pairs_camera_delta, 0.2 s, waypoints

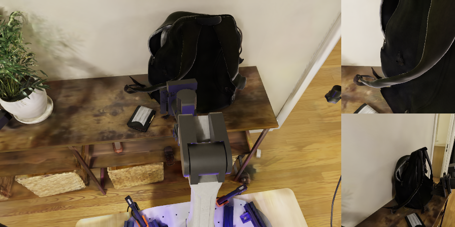R 9 -50 986, -22 -60 77, 97 -13 18, 70. Camera 999, 1 -54 -84

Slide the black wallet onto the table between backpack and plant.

position x=-21 y=+37 z=+33 rotation rx=-6.8 ry=-5.0 rz=-8.8 grip=-1
